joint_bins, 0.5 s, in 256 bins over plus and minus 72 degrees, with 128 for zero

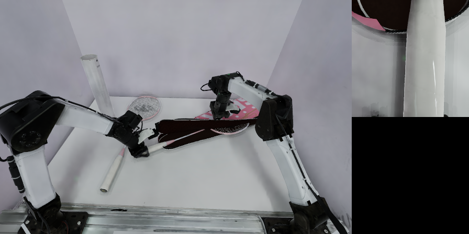R joints 24 145 139 -78 2 101, 472 -197 77, 12 2 -99, 97 21 12, 2. L joints -35 106 56 -15 11 23, 313 154 15, 23 -39 -89, -87 -50 -1, 54. Camera -177 1 658, 75 1 -66, 3 -100 1

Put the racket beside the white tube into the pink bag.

128 128 129 128 129 128 0 129 108 126 111 127 122 135
